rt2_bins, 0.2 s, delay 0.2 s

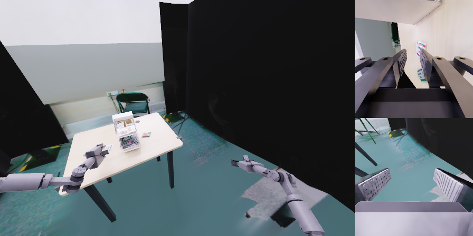R 610 -433 -32, 75 0 -66, 1 -100 1, 81. L 634 508 82, 85 26 -47, -44 -15 -88, 27. Base. Camera 49 -3 705, 84 0 -54, 0 -100 -1

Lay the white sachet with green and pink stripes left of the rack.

0 128 128 128 128 128 128 0 122 128 132 128 128 128 114 128 128 128
